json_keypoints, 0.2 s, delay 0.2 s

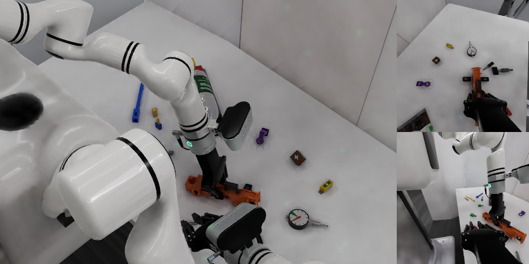R 203 -122 93, 10 87 -48, 99 -11 0, 23. L 332 -82 35, 12 -27 -95, -92 -38 -1, 19. Camera -194 -531 1012, 47 46 -75, 70 -71 0
{"right": {"points": [191.1, -227.3, 150.1, 182.0, -120.1, 93.0, 224.3, -124.9, 93.1]}, "left": {"points": [317.0, -48.9, 149.0, 314.1, -89.2, 34.4, 349.9, -74.3, 34.8]}}

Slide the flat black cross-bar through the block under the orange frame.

{"right": {"points": [191.0, -227.4, 149.8, 182.2, -120.1, 92.7, 224.0, -124.9, 92.8]}, "left": {"points": [315.6, -49.7, 142.9, 321.2, -86.4, 28.3, 339.7, -78.9, 28.6]}}
